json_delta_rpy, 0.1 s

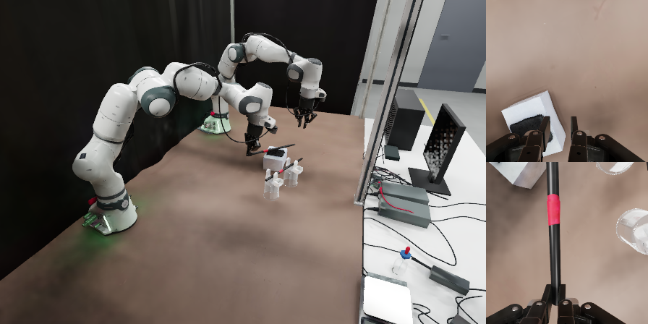R 431 -39 189, -18 -3 -98, 72 -68 -11, 11. L 633 265 248, -6 5 -100, 95 -32 -8, 27. Camera 838 -1166 854, -31 80 -52, 93 37 0

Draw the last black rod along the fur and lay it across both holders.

{"right": {"position": {"x": 16.8, "y": -16.9, "z": 3.3}, "rotation": {"roll": -0.5, "pitch": -0.7, "yaw": 3.1}, "grip": 0.00}, "left": {"grip": 0.30}}
